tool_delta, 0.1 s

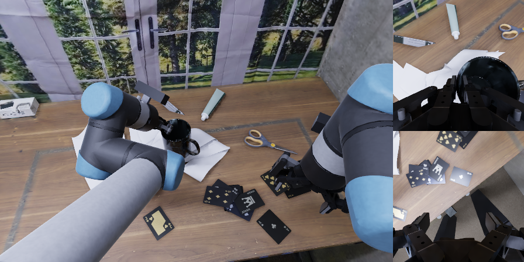R 210 473 210, -3 100 1, 85 3 -52, 85. L -96 580 491, 34 82 46, 81 0 -59, 9. Camera 775, 0 78 63, 100 0 0

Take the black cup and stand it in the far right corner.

R532449519512506466500 L500500500500500500491
